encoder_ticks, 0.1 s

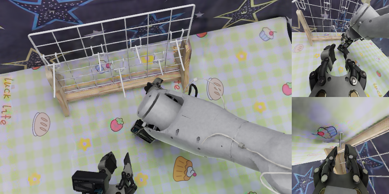R joints -8 -89 -28 -48 -87 -42 27, 580 -46 32, 52 -8 -85, 57 77 28, 23. L joints 117 -94 -72 -120 88 -2 -7, 377 81 183, 94 -28 -19, -23 -94 24, 23. Camera 221 43 1044, 32 -4 -95, -13 -99 0
1955,1030,1729,1497,1059,1566,2360,23,3375,983,1232,683,3052,2030,1970,23

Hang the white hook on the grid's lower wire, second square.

1943,1014,1719,1534,1047,1572,2337,22,3375,983,1232,683,3052,2030,1970,23
